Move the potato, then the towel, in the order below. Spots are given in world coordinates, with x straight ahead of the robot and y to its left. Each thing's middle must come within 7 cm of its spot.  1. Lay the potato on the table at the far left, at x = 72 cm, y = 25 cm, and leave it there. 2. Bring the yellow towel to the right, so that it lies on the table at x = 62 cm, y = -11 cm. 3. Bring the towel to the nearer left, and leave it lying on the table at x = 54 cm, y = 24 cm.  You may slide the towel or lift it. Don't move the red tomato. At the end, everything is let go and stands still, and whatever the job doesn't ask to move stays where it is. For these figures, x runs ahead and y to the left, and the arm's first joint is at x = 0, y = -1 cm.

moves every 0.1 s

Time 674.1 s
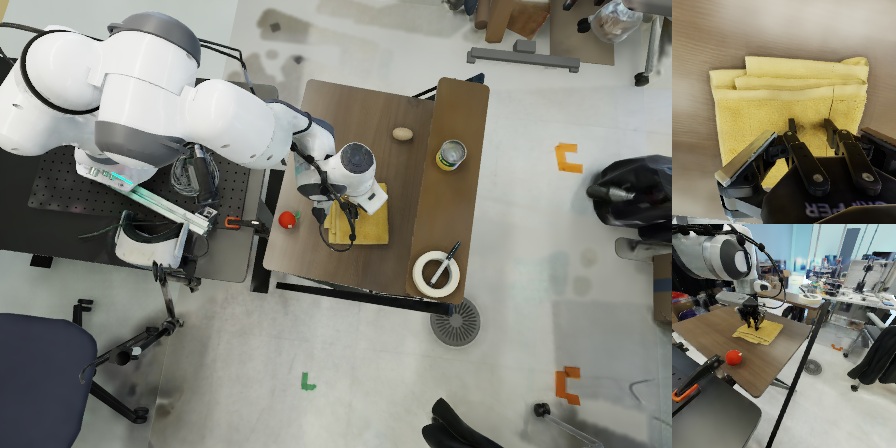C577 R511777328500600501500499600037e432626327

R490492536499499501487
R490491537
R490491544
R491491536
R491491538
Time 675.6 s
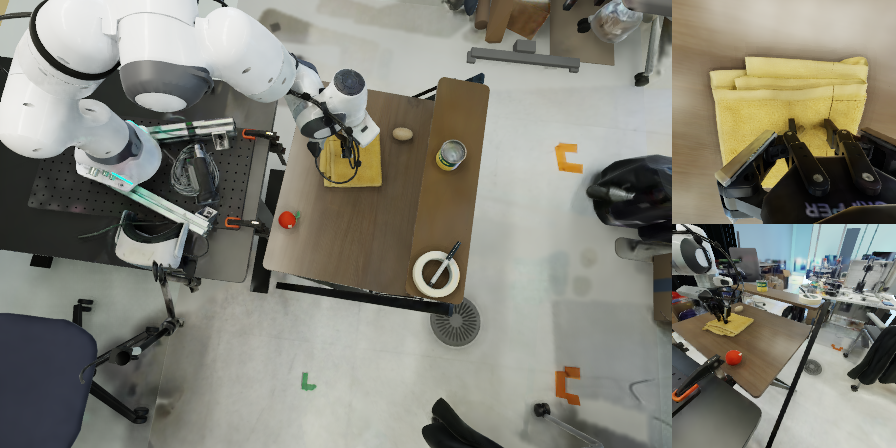C577 R507777370499600500499500600037e435624348

R493492534
R493492534
R495492530
R496492528
R498492525
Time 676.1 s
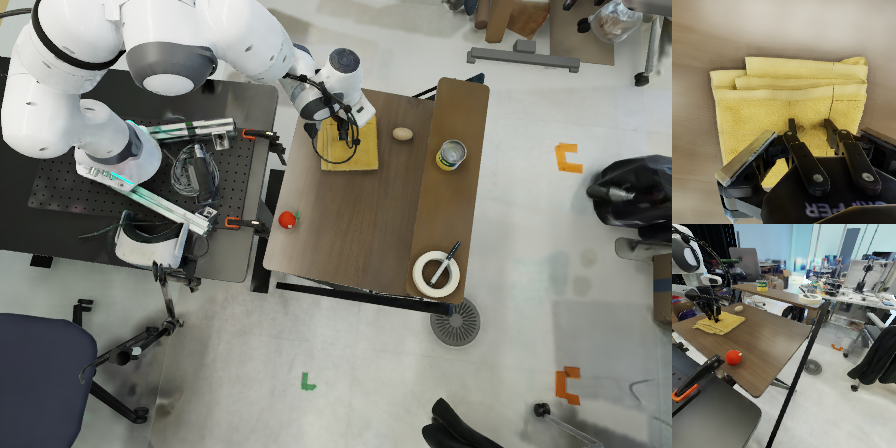C577 R505777384499600500499500600037e435624355

R499492522
R500493516
R500493513
R501494511
R501494511500500501490
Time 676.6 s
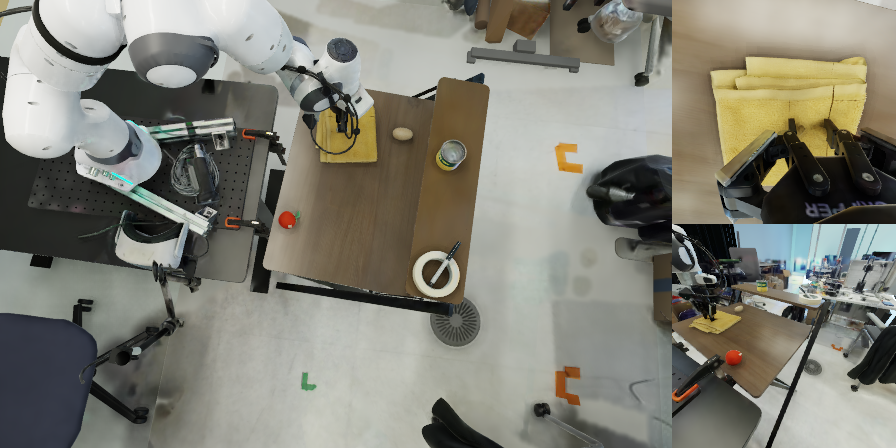C577 R504776390500600500499500600037e434624358

R501494511
R500494512
R500495512
R500495509
R500495507
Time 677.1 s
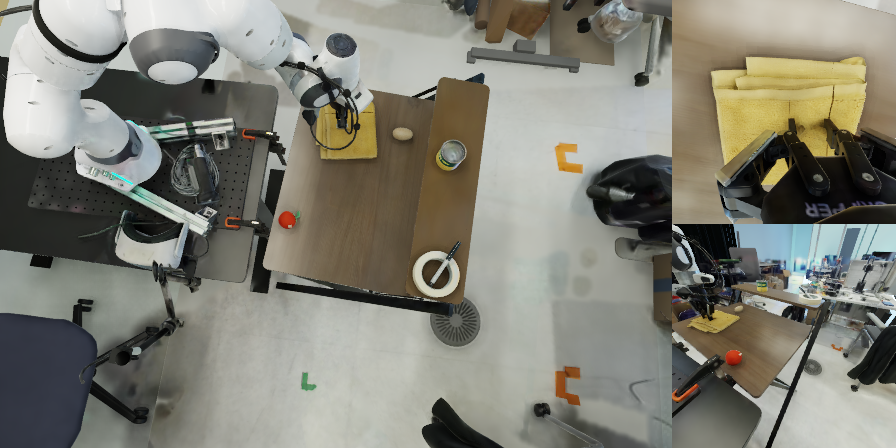C577 R504776393500600500498500600037e434624360

R501495504
R501495503
R501495503
R500496503
R499497503
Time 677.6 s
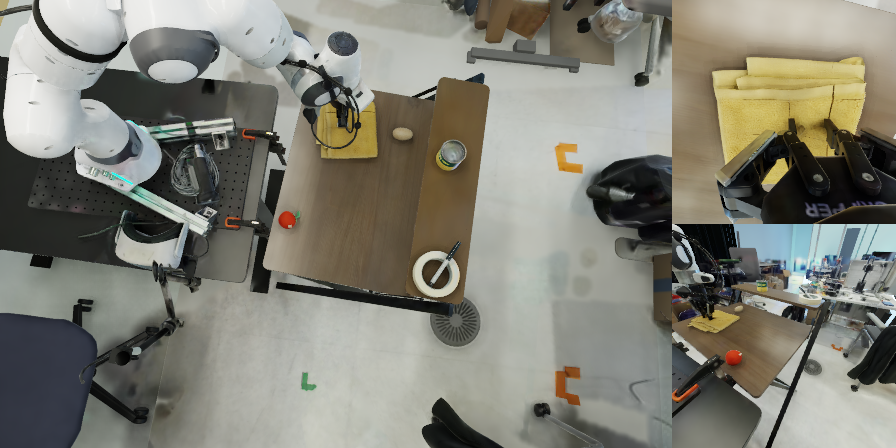C577 R505775393500600500499500600037e434624360

R499497503
R499498501
R499498500
hold
hold
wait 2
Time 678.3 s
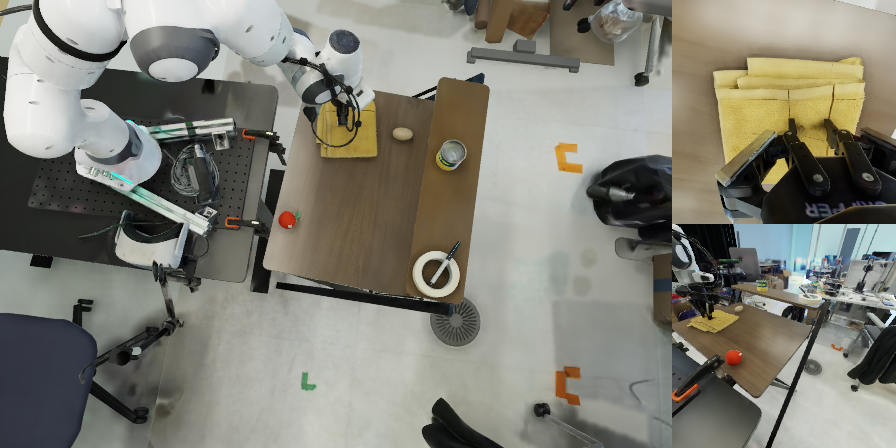C577 R504775394499600500499500600037e434624361

hold
hold
hold
hold
hold
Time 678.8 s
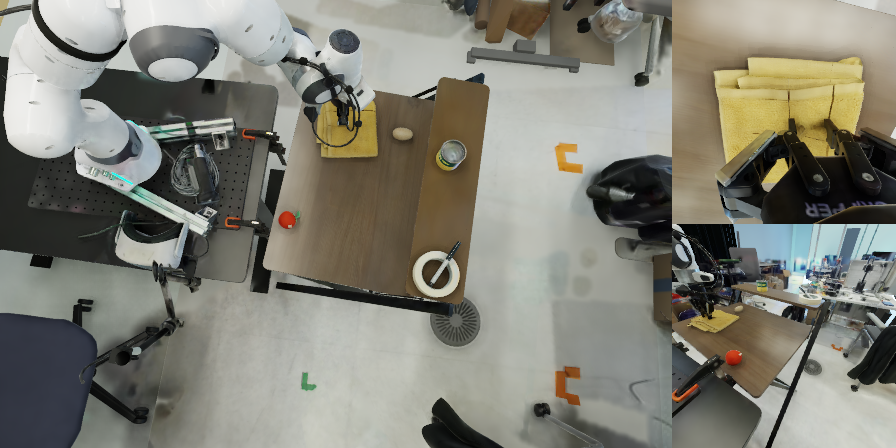C577 R505775394499600500499500600037e434624361

R498500500500500500514
R498500500500500500514
R498500500500500500514
R498500499500500500513
R499500499500500500505
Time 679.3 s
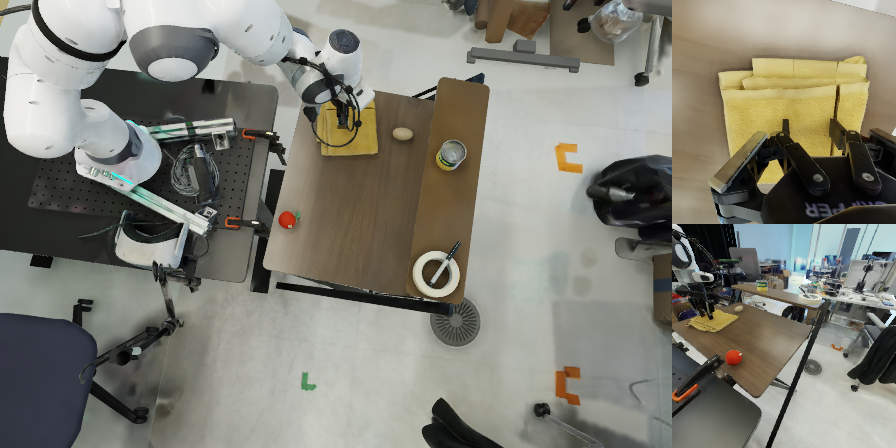C577 R504775394499600500498500600051e434624361

hold
hold
hold
hold
hold
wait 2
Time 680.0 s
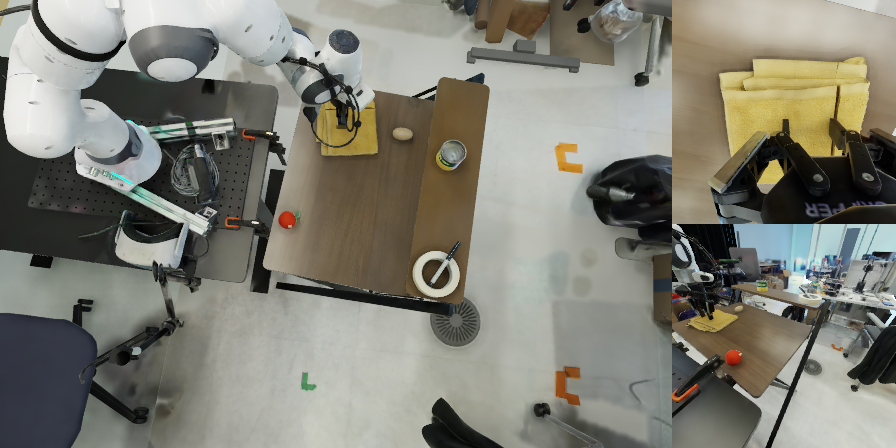C577 R504775394499600500499500600051e434623360

R500492500
R500484500
R499467499500500500520
R496452498500500500520
R487441493500500500527
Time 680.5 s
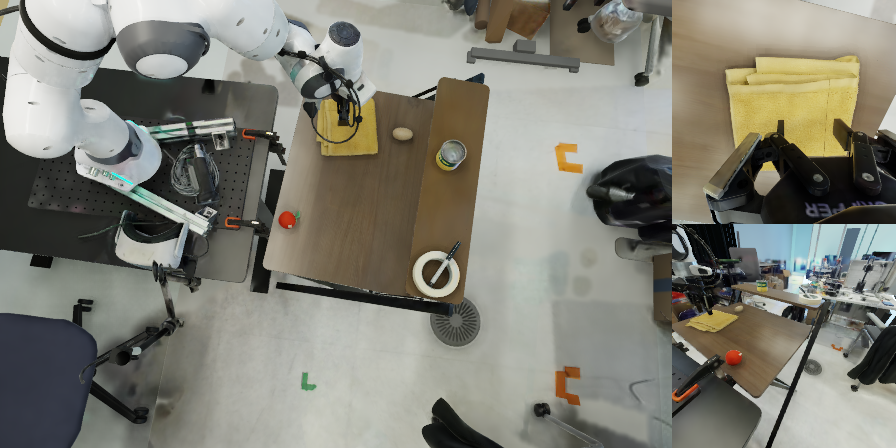C577 R505769394500600500499500600062e432620359

R478435489500500501518
R469437485499500501515
R464442482499500501506
R467454485499500501507
R472465487
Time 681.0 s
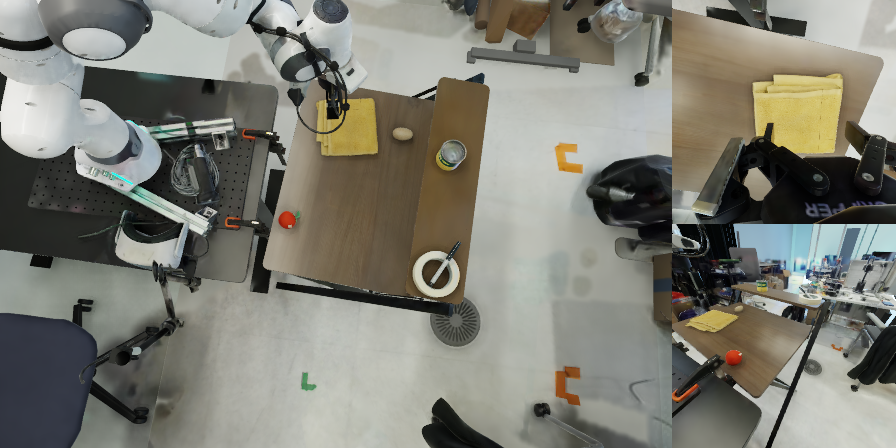C577 R498747390500600500498500600086e418603356

R482479492
R490490496
R496497499
hold
R501500502
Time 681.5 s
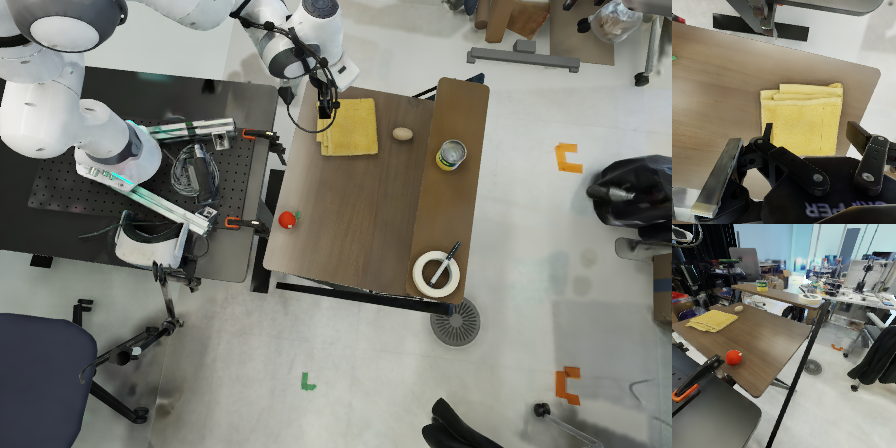C577 R493742388499600499498501600088e412599355

R502499502
R503499502
R503499502
R503499501
R503499501
